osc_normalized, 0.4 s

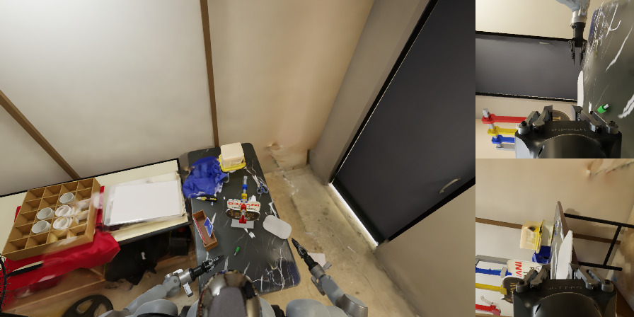R 463 -384 28, 87 49 -6, 3 -17 -99, 30. L 330 61 122, 47 -88 -1, -8 -4 -100, 31. Camera -47 -12 1398, 66 -1 -75, -1 -100 1

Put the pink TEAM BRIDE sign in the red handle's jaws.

[0.041, 0.012, -0.075, 0.129, 0.024, -0.068, 0.40, 0.000, 0.000, 0.000, 0.000, 0.000, 0.000, 0.38]
